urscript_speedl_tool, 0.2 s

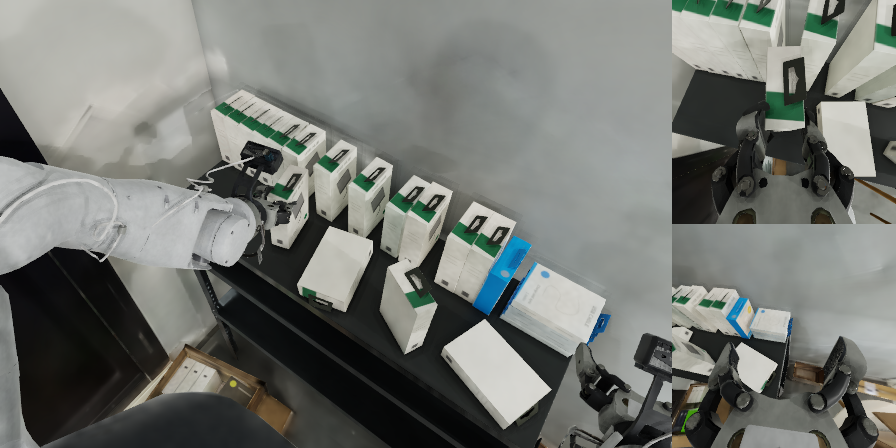R 380 564 215, 43 29 86, 89 1 -45, 120. L -112 674 588, 32 58 75, 92 0 -39, 38. Camera 812, 0 78 62, 100 0 0

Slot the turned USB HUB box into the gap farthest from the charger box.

speedl(in_tool([0.000, 0.000, 0.000, 0.00, 0.00, 0.00]), a=5) # right
rq_move(0) # right
speedl(in_tool([0.008, -0.007, 0.003, 0.00, 0.00, 0.00]), a=5) # left
rq_move(205) # left
